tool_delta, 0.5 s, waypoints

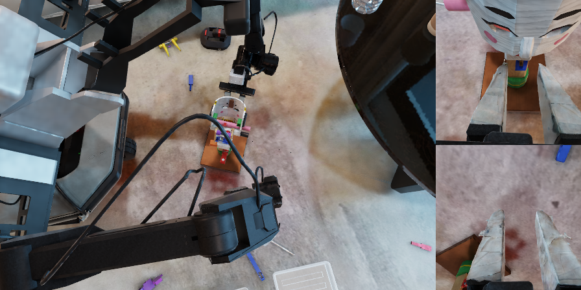R 79 877 99, 17 99 -4, -73 10 -67, 26. L 41 829 401, -23 37 -90, -97 -1 24, 31. Camera 987, 0 94 33, 100 0 0

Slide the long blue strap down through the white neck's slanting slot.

R528555549486511521501 L500500500500500500499
